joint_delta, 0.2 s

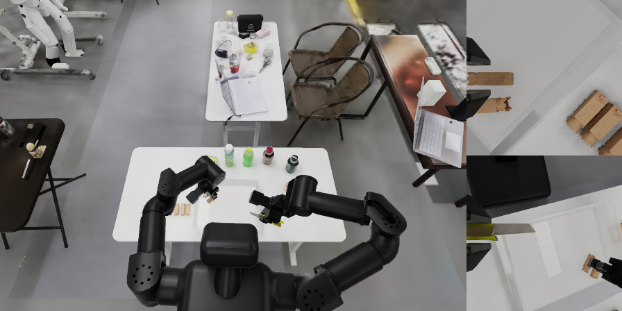R joints -111 -61 114 -136 -87 57 3, 321 -138 248, 11 33 -94, 97 -25 2, 23. L joints -79 11 -107 -52 -90 -67 2, 494 120 57, 1 0 -100, 69 73 0, 30. Camera -91 -18 1378, 54 2 -84, 4 -100 0

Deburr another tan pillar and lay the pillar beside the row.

R500500500500500500500477 L515474486531490512494500
